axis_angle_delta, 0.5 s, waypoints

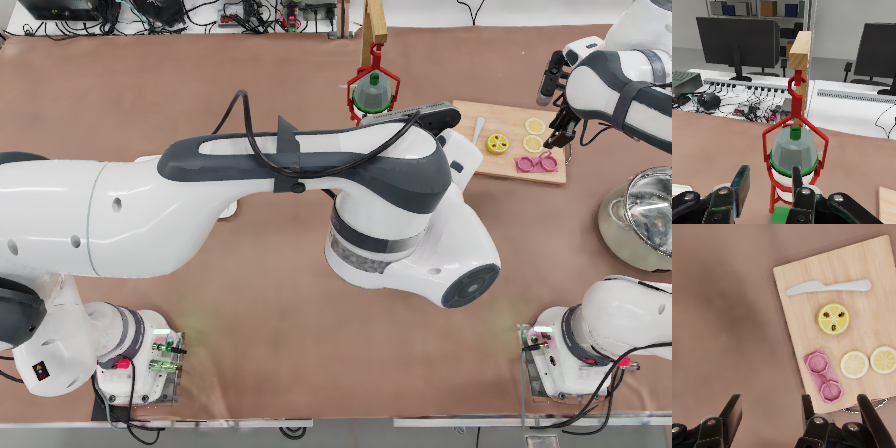R 415 -460 267, 0 1 -100, 92 -40 0, 50. L 300 -43 491, 89 20 -41, 22 -97 1, 35. Camera -92 24 1045, 36 1 -93, 0 -100 -1

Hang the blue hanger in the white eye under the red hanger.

right position: 0.0 0.0 0.0; rotation: -0.73 -0.67 0.07 0.1; gripper: 5.0
left position: -5.6 -0.7 -12.9; rotation: -0.31 0.78 0.54 36.7; gripper: 3.5
